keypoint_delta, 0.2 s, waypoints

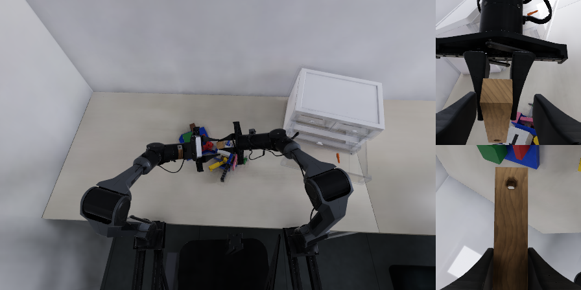R 9 789 409, -88 45 16, 10 49 -86, 26. L -15 758 380, 90 33 27, 9 48 -87, 48. Camera 992, -1 89 46, 100 1 0

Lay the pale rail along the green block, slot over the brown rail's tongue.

R500500500501505490499494510 L510499505501500500499493506
